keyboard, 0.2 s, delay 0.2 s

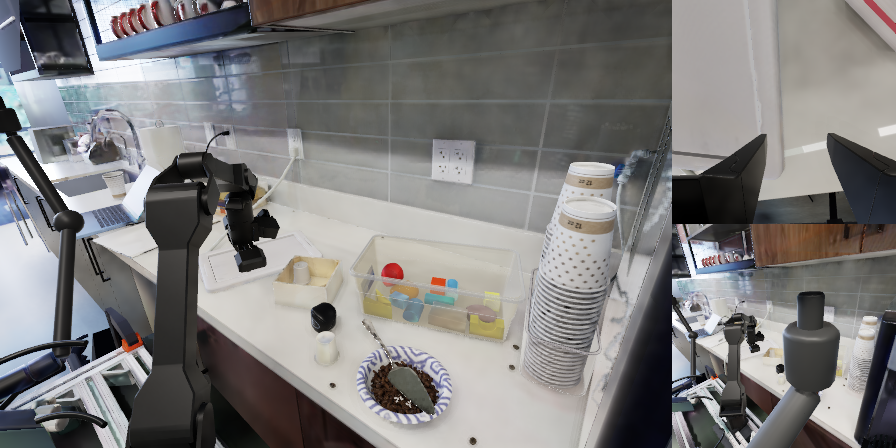R -250 409 743, -13 96 25, 40 29 -87, 42. Camera 493, -2 40 92, 100 6 0

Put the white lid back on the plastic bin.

> a4 f12 w11 k1 x1
